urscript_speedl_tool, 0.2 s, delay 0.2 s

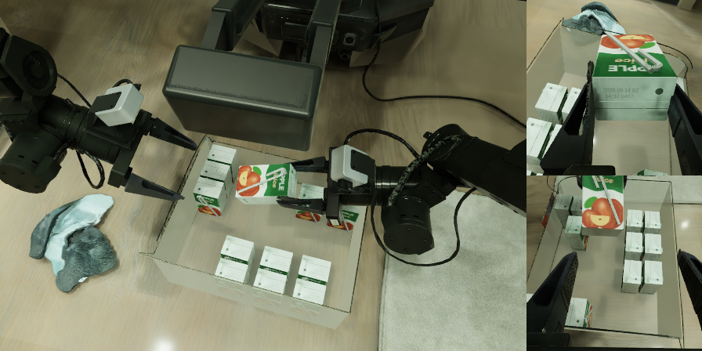R -117 482 301, 89 42 -18, -20 -1 -98, 80. L 36 528 301, -96 24 15, 10 -20 97, 50. Camera 768, 0 86 52, 100 0 0

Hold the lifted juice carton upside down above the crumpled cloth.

speedl(in_tool([-0.004, -0.002, 0.029, -0.01, -0.01, 0.00]), a=5) # right
rq_move(54) # right
speedl(in_tool([0.009, -0.017, 0.011, -0.04, 0.20, 0.15]), a=5) # left
rq_move(166) # left
